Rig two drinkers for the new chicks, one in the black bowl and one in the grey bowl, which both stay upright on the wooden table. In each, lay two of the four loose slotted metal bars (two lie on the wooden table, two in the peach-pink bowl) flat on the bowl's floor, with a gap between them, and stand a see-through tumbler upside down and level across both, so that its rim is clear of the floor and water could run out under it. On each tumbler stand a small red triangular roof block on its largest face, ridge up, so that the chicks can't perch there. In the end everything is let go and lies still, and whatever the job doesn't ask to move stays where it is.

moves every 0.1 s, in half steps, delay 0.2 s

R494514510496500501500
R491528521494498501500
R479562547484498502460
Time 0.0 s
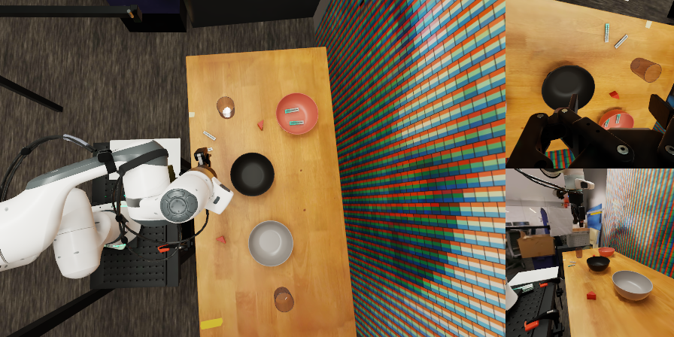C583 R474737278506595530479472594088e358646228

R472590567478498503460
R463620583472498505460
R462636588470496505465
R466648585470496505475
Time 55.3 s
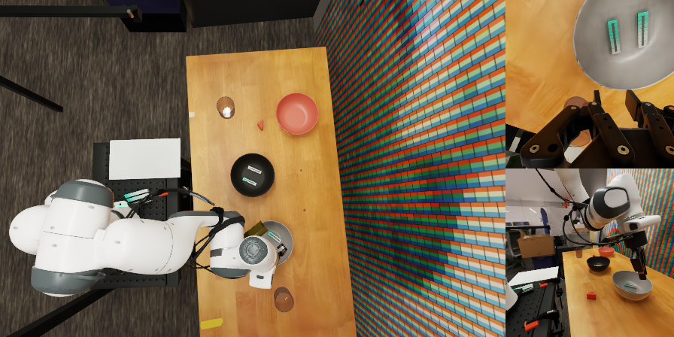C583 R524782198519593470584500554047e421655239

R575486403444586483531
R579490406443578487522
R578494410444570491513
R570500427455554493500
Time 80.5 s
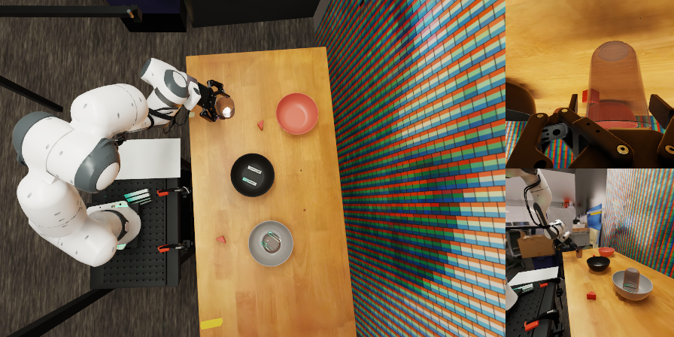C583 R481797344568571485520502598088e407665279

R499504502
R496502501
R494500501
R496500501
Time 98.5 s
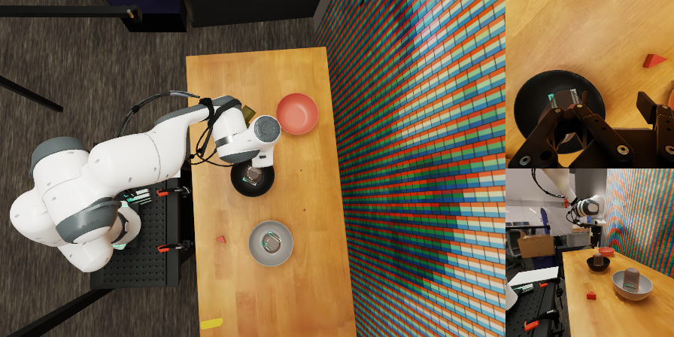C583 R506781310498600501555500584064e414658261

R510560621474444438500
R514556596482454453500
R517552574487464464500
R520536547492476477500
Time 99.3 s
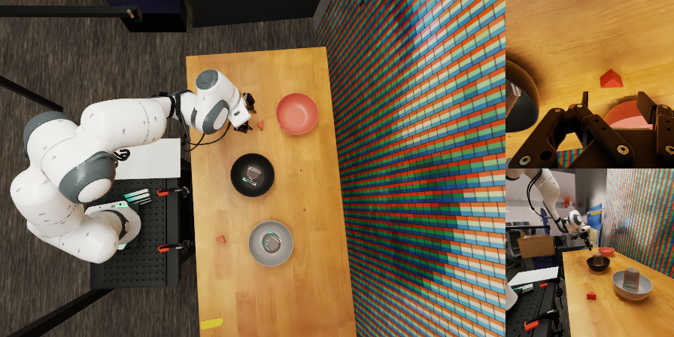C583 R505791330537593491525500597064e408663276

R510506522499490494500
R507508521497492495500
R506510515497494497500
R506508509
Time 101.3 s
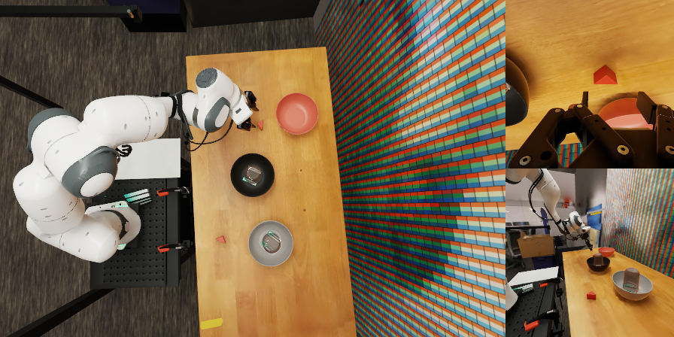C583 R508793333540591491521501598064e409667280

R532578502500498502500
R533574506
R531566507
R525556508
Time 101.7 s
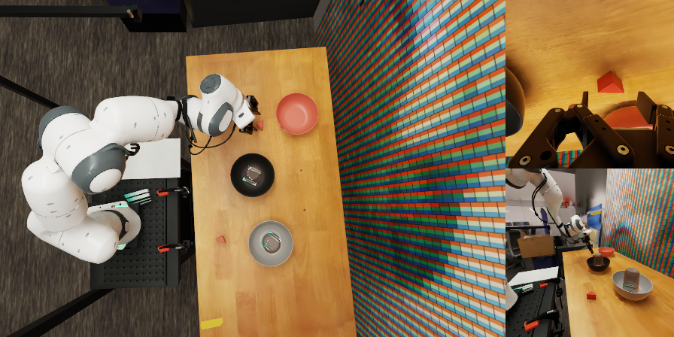C583 R510801331540591491520501598064e412671282

R520550505
R516542506
R514534507
R512526507
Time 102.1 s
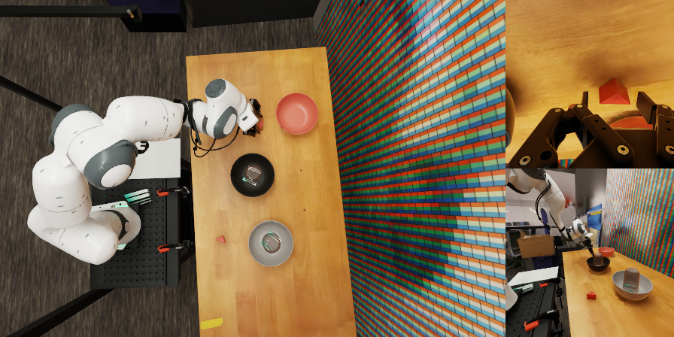C583 R513808330540591491519501598064e415675284

R510518508
R508516508
R506514509
R506514509
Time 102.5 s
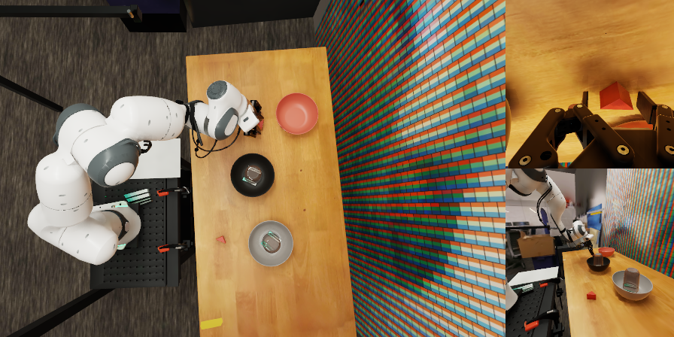C583 R513809330540591491519501598064e416676285

R506514509
R506512507
R505510505
R502506501
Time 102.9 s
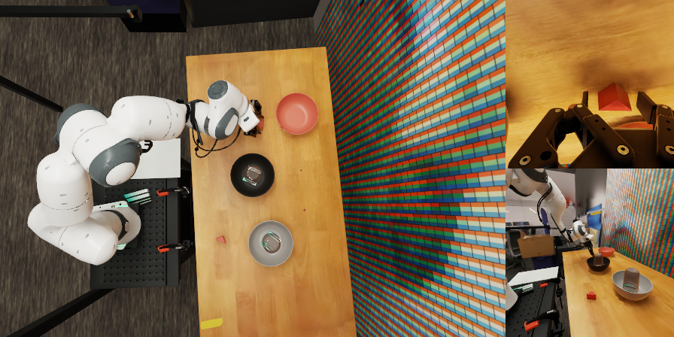C583 R513810331539592492520501598064e416677286

R502502501
R500498500
R498496500
R498496499
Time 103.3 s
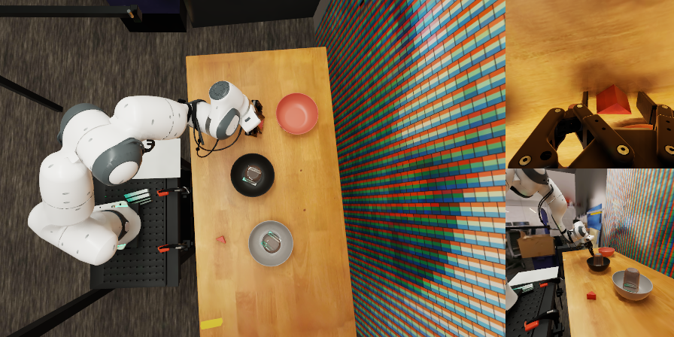C583 R514811331539592492520500598064e417678286

R498496499
R498498499
R498498499
R498498499
R498498499
R498496499500500500460
R498496499500500500460
R498496499500500500460
R498498499500500500460
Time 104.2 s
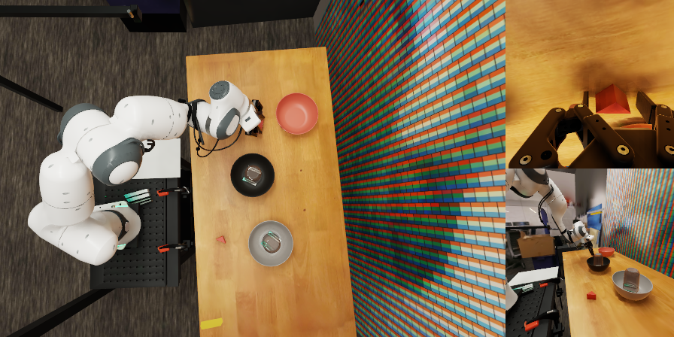C583 R514811332539592492520500598052e417678286

R498498499500500500460
R498498499500500500460
R498476499500500500460
R498454499500500500460
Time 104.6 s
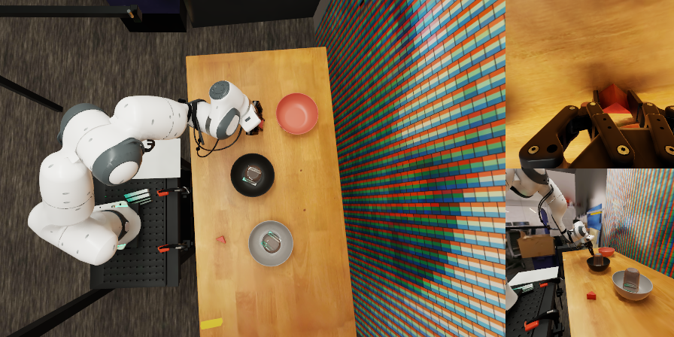C583 R514811332539592492520500598040e417678286

R499412471501490510490
R498378443501480520490
R495364400501466535490
R496360371502456547490
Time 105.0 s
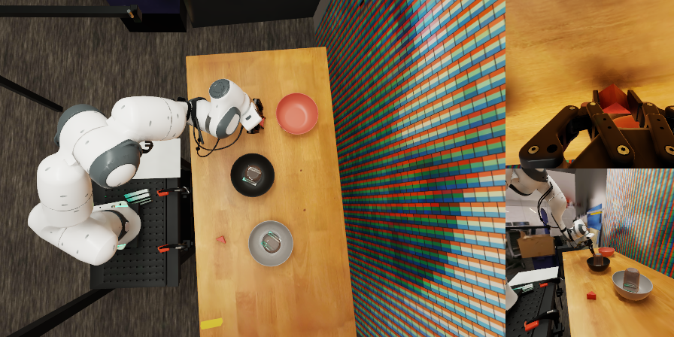C583 R515804331538592494515500599040e417673280

R493376349499446554490
R490394344498440558490
R486418347492436560490
R490434354488436561490
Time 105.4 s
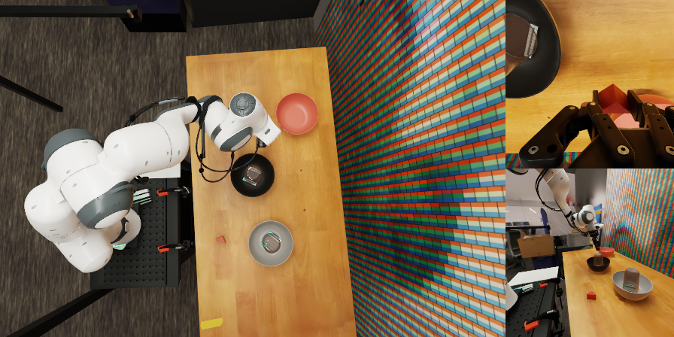C583 R518784310514599500491502600040e420662262

R498448362484436558490
R507456364480436559490
R517468362473438556490
R527478355466436554490
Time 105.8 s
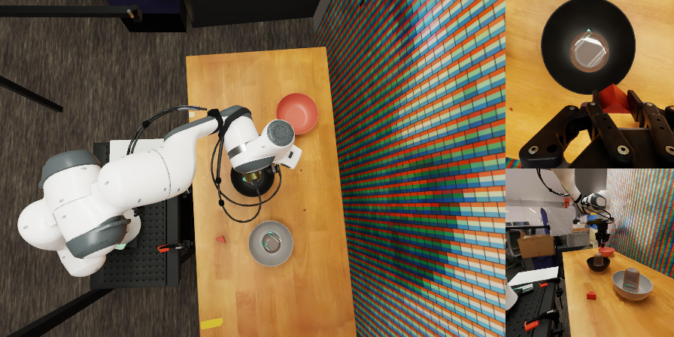C583 R515772286486599493458501591040e422659251

R536488349459436550490
R539494344454436547490
R540496339449438542490
R541496337444438539490
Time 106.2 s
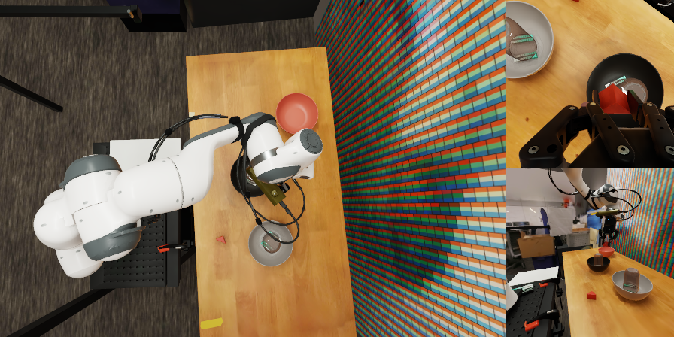C583 R515766264467589469430499571040e430664251

R540500341442440533490
R540500348443442527490
R535504359443446520490
R528508367446448516490
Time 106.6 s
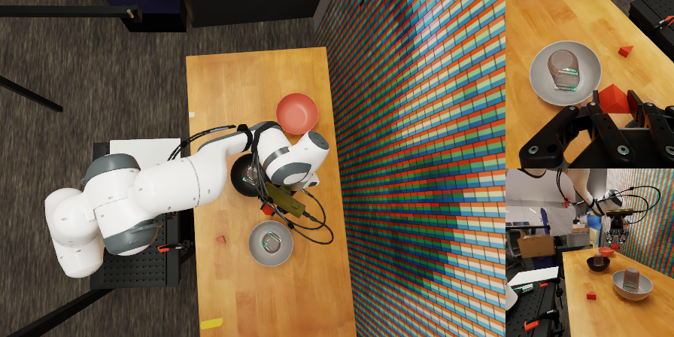C583 R519766240467572438411498545040e435670252

R524518383451452510490
R522526391456456507490
R517538411464464503490
R515546428471470501490
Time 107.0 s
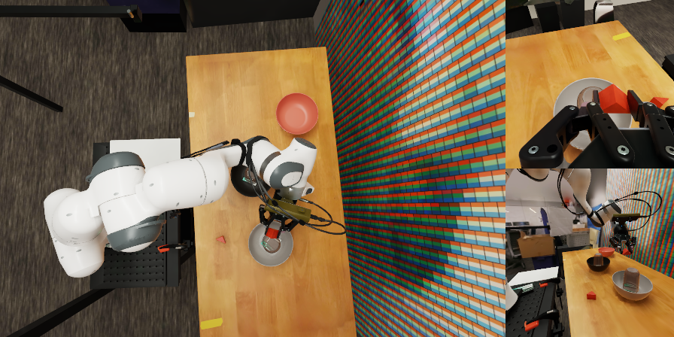C583 R522768221479552417403498523040e436672253

R514552455481480497490
R513556478486488493490
R513546493490494492490
R516538498491496490490
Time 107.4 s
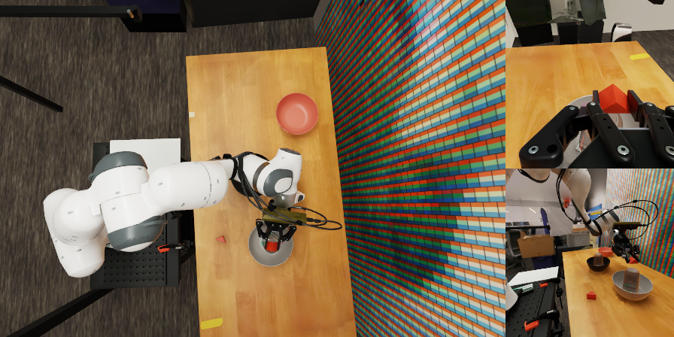C583 R522775213487544411401495512040e437673254

R518524498491496490490
R520514497493496489490
R519506495493496489490
R521502495493498489490
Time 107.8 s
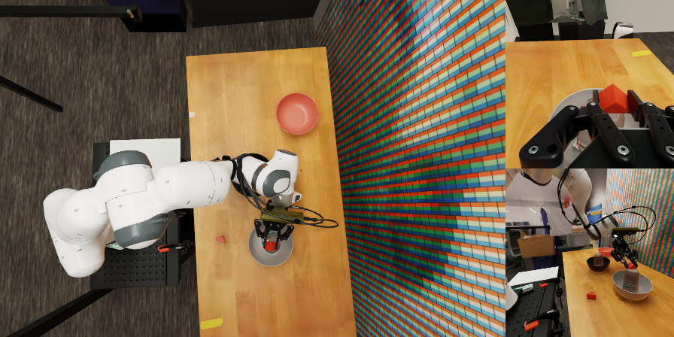C583 R521780213488543411401495511040e439675255

R519502495493498489490
R519502495493498489490
R518504498494498491490
R512504499495498495490
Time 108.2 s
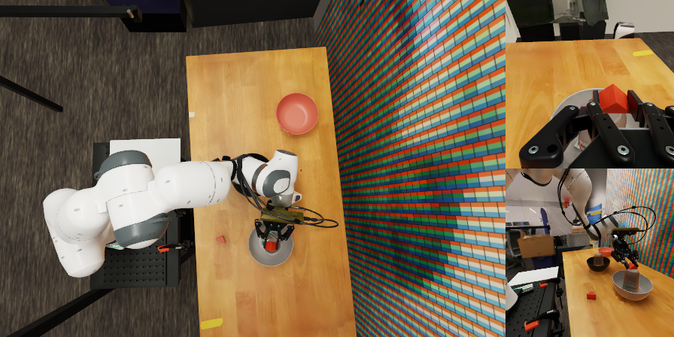C583 R522779213489542410401497511040e439675255

R508504500
R506502500
hold
hold
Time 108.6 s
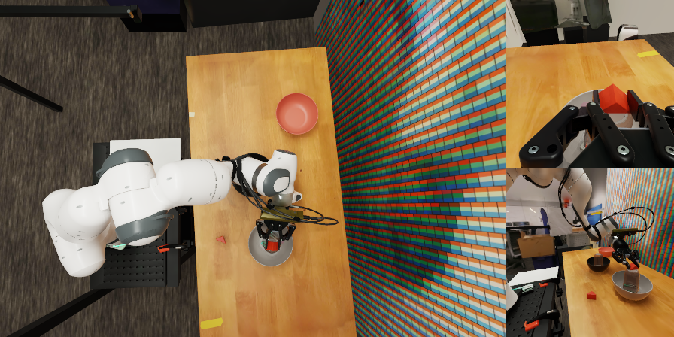C583 R523780213491540409400500510040e439676256

hold
hold
hold
R496498499
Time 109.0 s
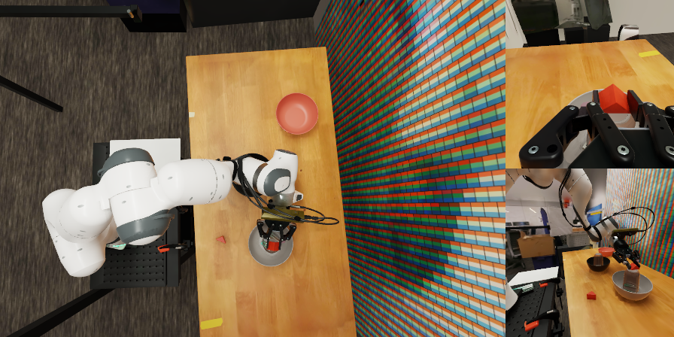C583 R524780213491540409400500510040e439677256

R496498499
R496498499
R496500499
R496498499500500500524
R496498499500500500524
R496498499500500500524
R496498499500500500518
R497486513500500500509
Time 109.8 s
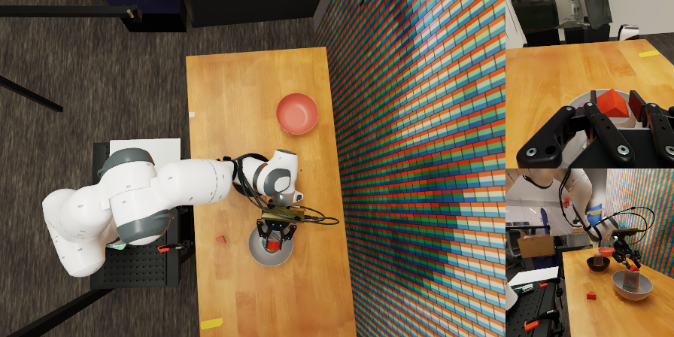C583 R524780213491540409400500510055e439677256

R499472527
R497442561502502500500
R494414590
R445438594516512500500
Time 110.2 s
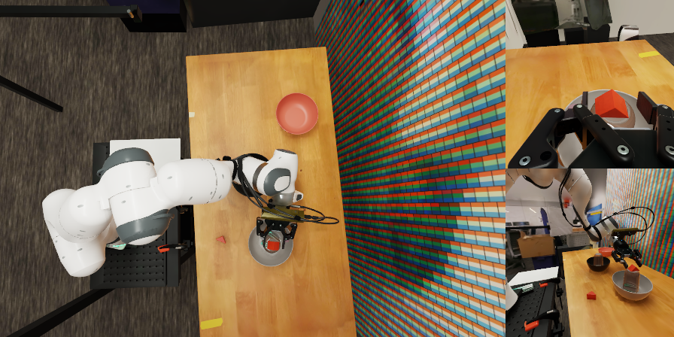C583 R524778214491540409400501510064e438675257

R395472584531520498500
R355518553538526497500
R331544526540530494500
R327570510539530490500
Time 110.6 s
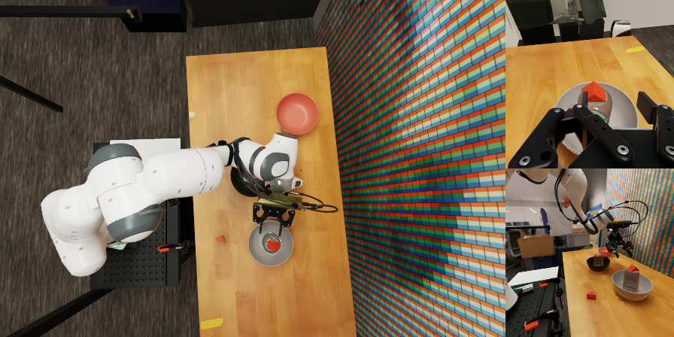C583 R516772227485548413401500517064e433670257

R328586504540528486500
R348590501536526487500
R366588501532522486500
R402570502524518488500
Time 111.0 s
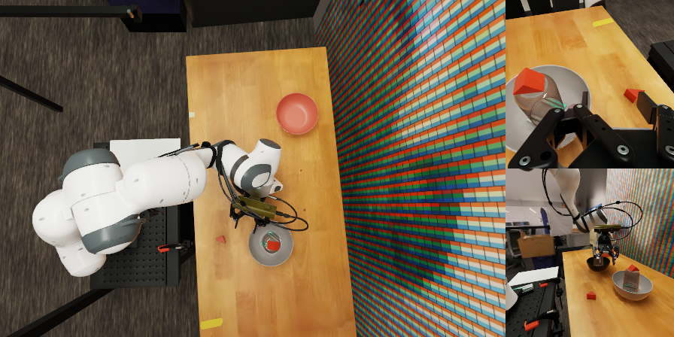C583 R493784228476562425404499529064e426662252

R431556503518514489500
R459532508513510493500
R478514510509508494500
R488504511507506494500
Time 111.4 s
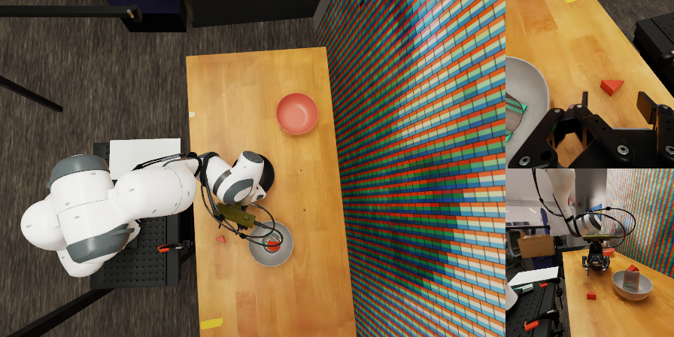C583 R481794226474568431406499535064e423659249

R493498512507506494500
R493498512507506494500
R493498512507506496500
R494498508505504497500
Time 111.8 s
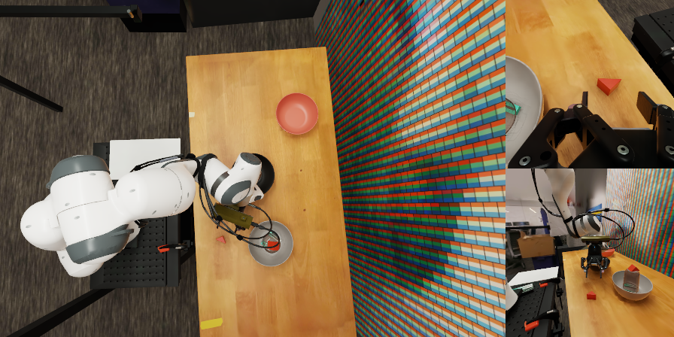C583 R481795227474569432406500535064e422658249

R495498505
hold
hold
hold
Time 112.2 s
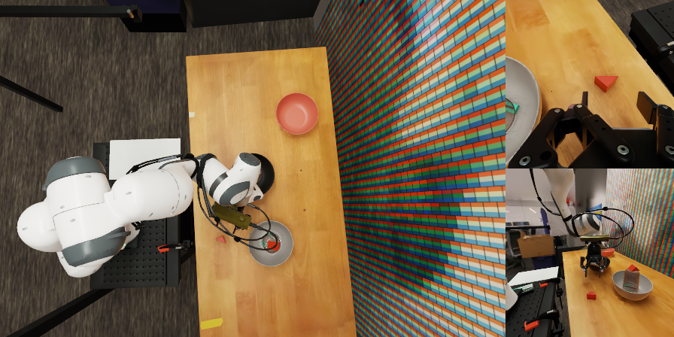C583 R480794228474571434407500537064e421657248

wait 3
R502510491
R502518485
R497534472498498500500
R492548461
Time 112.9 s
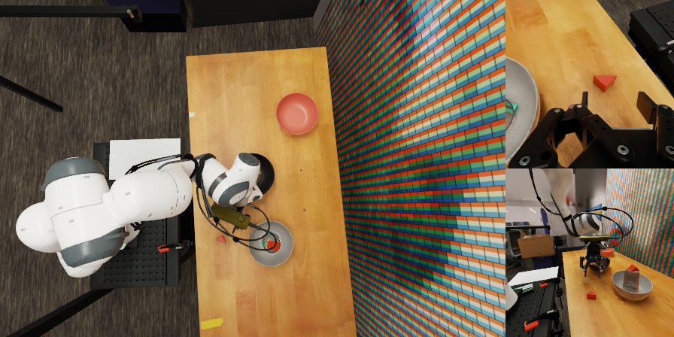C583 R479795228474571435407500537064e421657248

R490556453
R491560449496494501500
R496556451496494501500
R497550455496496499500
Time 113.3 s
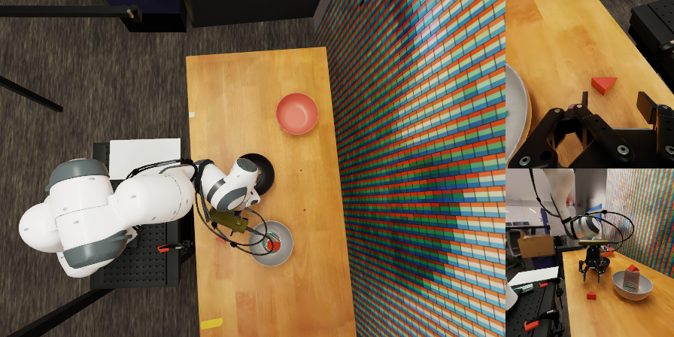C583 R477801223473572436407499538064e423659247

R498542461496496499500
R498536466496496499500
R501528471496496499500
R501524473496496499500
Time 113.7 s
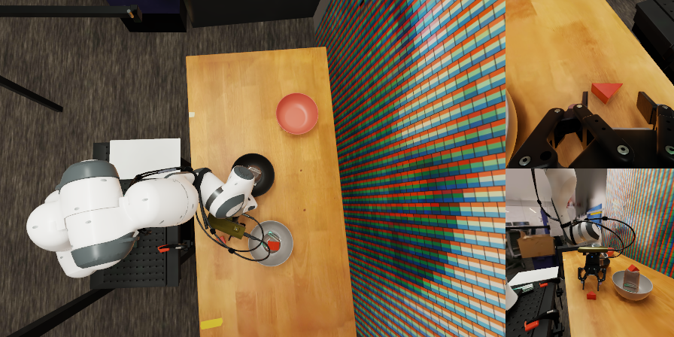C583 R475807219474572436407499537064e426660247

R505516478494496500500
R508512482494496500500
R510508483496496499500
R511506485496496499500
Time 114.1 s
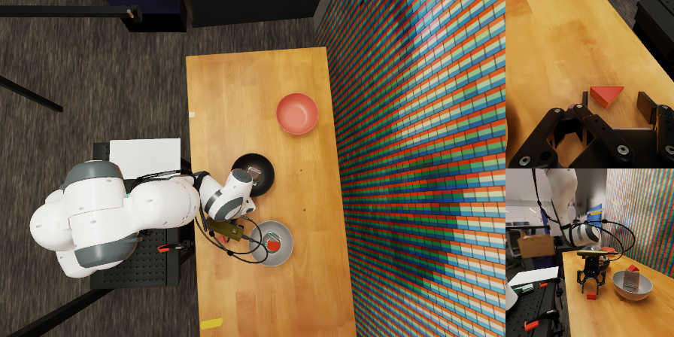C583 R474809218473572436407499538064e427661247

R511506485496496499500
R511506485496496499500
R509506487
R508506492
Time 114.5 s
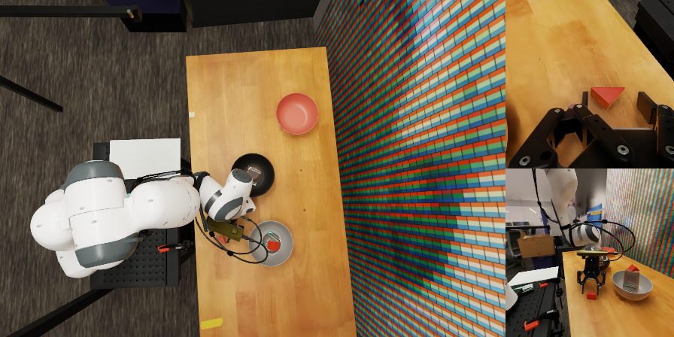C583 R474809217474572435407500537064e428662247

R505504497
R506500500
R505498503
R505498503
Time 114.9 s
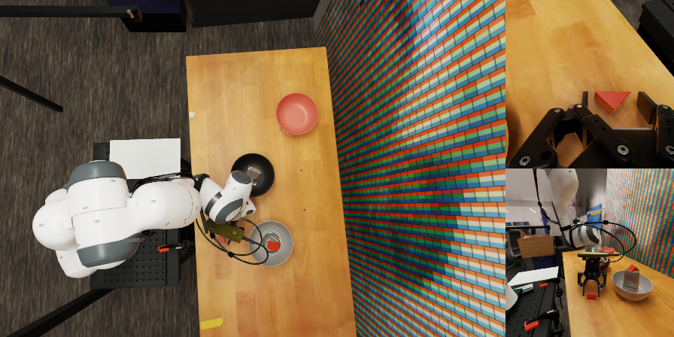C583 R474810215475571434407500536064e428662247

R503498503
hold
hold
hold
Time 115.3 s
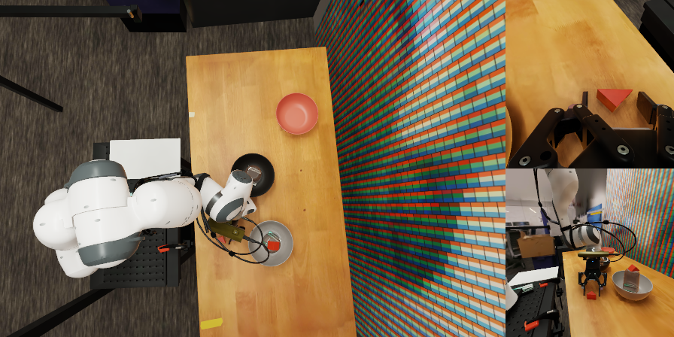C583 R475810216475571434407501536064e429662247

hold
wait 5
R498498499499500502460
R498498500499500502460
R498498500500500502460
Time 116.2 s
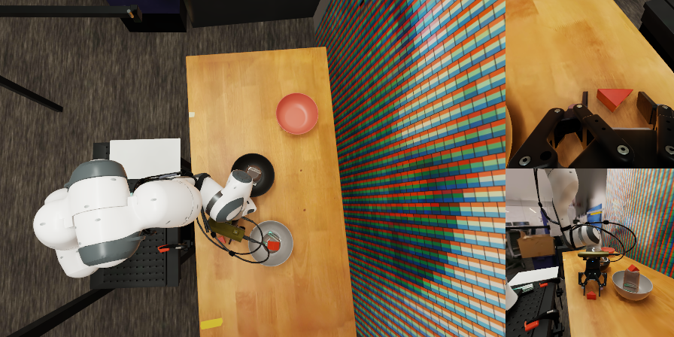C583 R475810216475571434407501536062e429662247

R499500502500500502460
R499500502500500502460
R499500502500500502460
R499478502500500500460
